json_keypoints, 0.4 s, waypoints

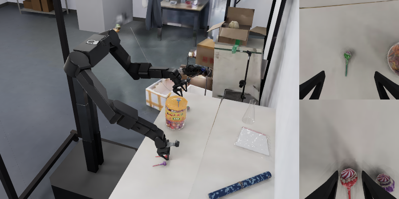R 584 -226 18, 34 7 -94, 18 -98 0, 41. L 535 323 140, 53 -8 -85, -13 -99 0, 84. Camera 922 -1459 1318, -29 77 -56, 94 35 0
{"right": {"points": [543.5, -233.4, 130.7, 578.9, -195.8, 18.2, 589.7, -255.3, 18.0]}, "left": {"points": [471.9, 332.3, 241.6, 528.1, 271.5, 140.3, 542.1, 374.9, 139.8]}}

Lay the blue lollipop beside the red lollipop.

{"right": {"points": [480.9, -187.6, 229.1, 550.1, -136.8, 139.7, 565.2, -196.9, 138.7]}, "left": {"points": [472.0, 332.2, 241.7, 528.1, 271.0, 140.3, 542.3, 375.4, 139.9]}}
